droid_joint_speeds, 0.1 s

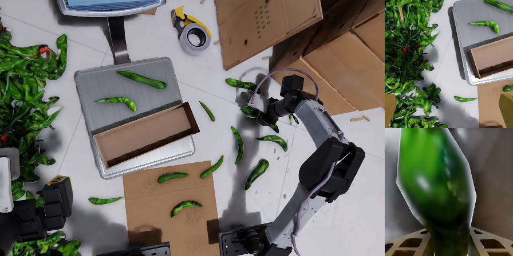R joints -19 144 102 -49 1 -77, 425 -332 15, -2 0 -100, 85 -53 -2, 24. L joints 40 90 110 -88 19 36, 280 347 410, 48 -2 -88, 0 -100 2, 94. Camera 314 177 851, 9 -26 -96, -9 -96 25

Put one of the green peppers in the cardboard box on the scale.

[0.07, -0.35, 0.09, -0.63, -0.01, -0.06, 0.80, 0.00, 0.00, 0.00, 0.00, 0.00, 0.00, 0.00]
